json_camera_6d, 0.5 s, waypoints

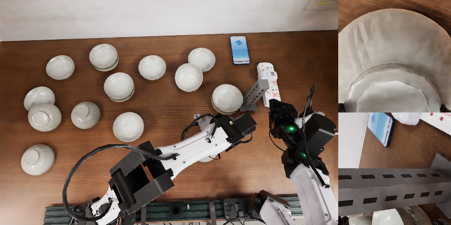R 353 -16 699, -6 -65 76, 29 72 64, 51. L 135 117 740, -5 25 97, 94 -31 13, 57. Camera 793, -1 -36 -93
{"right": {"position": [0.353, -0.016, 0.699], "rotation": [0.956, -0.256, -0.144, 0.288, 0.716, 0.635], "gripper": 0.051}, "left": {"position": [0.135, 0.117, 0.740], "rotation": [-0.332, -0.918, 0.216, 0.942, -0.310, 0.129], "gripper": 0.057}}

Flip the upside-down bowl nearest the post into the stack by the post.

{"right": {"position": [0.306, -0.017, 0.678], "rotation": [0.742, -0.592, -0.314, 0.586, 0.347, 0.732], "gripper": 0.052}, "left": {"position": [0.119, 0.047, 0.690], "rotation": [-0.439, -0.821, 0.365, 0.868, -0.493, -0.064], "gripper": 0.015}}
